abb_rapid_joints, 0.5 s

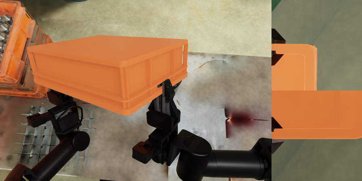R joints -53 -41 86 -133 -8 38 -80, 428 -44 487, 76 9 65, -33 -80 50, 11. L joints -20 34 -56 -75 88 -78 -17, 517 320 335, 76 9 65, -34 -80 50, 11. Camera 279 23 960, 27 1 -96, 3 -100 0
T_ROB_R: MoveAbsJ [-52.8,-40.8,86.1,-132.8,-7.9,38.5,-80.3], vmax, fine, tool0;
T_ROB_R: g_MoveTo 11.2;
T_ROB_L: MoveAbsJ [-19.8,34.4,-56.3,-75.0,88.2,-78.1,-16.8], vmax, fine, tool0;
T_ROB_L: g_MoveTo 11.3;

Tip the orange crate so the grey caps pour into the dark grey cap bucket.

T_ROB_R: MoveAbsJ [-53.1,-40.2,84.2,-133.4,-10.4,40.8,-79.1], vmax, fine, tool0;
T_ROB_R: g_MoveTo 0.0;
T_ROB_L: MoveAbsJ [-20.0,36.1,-57.2,-76.6,86.7,-76.6,-12.9], vmax, fine, tool0;
T_ROB_L: g_MoveTo 0.0;
